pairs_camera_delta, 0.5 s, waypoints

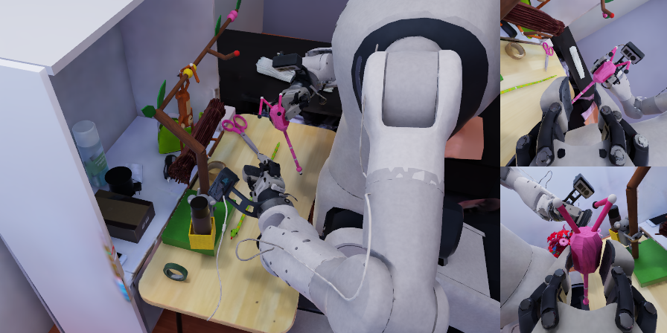R 72 -119 1096, -46 61 -65, -82 -2 57, 38. L 17 -11 1003, -23 -66 72, 45 -72 -53, 29. Camera 957, 0 -73 -69

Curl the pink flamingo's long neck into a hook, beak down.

R: position x=-13 y=-6 z=-58 rotation rx=-6.9 ry=-13.0 rz=+15.4 grip=-38 | L: position x=-13 y=+13 z=-33 rotation rx=+13.2 ry=+3.9 rz=-13.6 grip=+1
